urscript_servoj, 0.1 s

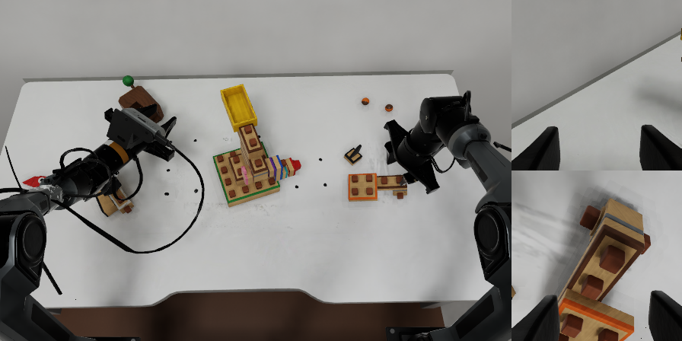R joints 1 108 -75 -2 60 70, 357 -305 101, 2 0 -100, -93 -36 -2, 48. L joints 4 107 -50 50 -45 -19, 471 202 163, 80 -51 -31, -57 -81 -14, 45. Camera -1 4 850, 44 0 -90, -2 -100 -1
servoj([0.0150, 1.8861, -1.3058, -0.0400, 1.0451, 1.2159]) # right
rq_move(133) # right
servoj([0.0612, 1.8736, -0.8758, 0.8668, -0.7908, -0.3396]) # left
rq_move(139) # left

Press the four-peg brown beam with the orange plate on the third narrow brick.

servoj([0.0188, 1.8764, -1.3039, -0.0192, 1.0404, 0.9982]) # right
rq_move(109) # right
rq_move(138) # left
